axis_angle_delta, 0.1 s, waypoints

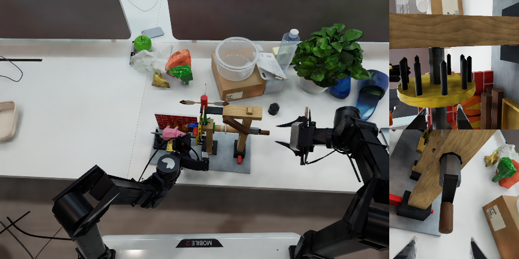R 338 -254 162, 36 83 -43, 86 -11 50, 44. L 366 30 98, 89 -39 -23, -24 3 -97, 25. Camera -20 -14 863, 48 3 -88, -2 -100 -4

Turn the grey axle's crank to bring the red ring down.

right position: 0.1 0.0 0.1; rotation: -0.35 -0.56 0.75 0.2; gripper: 4.3
left position: -2.4 0.7 1.0; rotation: -0.41 -0.36 -0.83 0.9; gripper: 2.6
